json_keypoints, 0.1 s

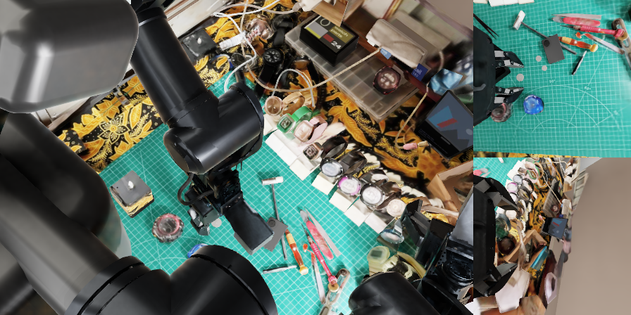R 462 -330 153, 79 22 -57, 26 -97 -2, 107. L 250 -17 19, 0 0 -100, -98 18 0, 45. Camera -15 -304 1011, 34 31 -89, 67 -75 0
{"right": {"points": [366.8, -356.8, 221.4, 445.4, -269.1, 154.1, 478.2, -391.4, 152.1]}, "left": {"points": [250.0, -16.1, 139.5, 217.8, -10.7, 19.5, 281.9, -22.4, 19.5]}}

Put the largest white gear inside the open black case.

{"left": {"points": [250.9, -16.5, 134.9, 240.9, -15.2, 15.0, 260.6, -18.8, 14.9]}}
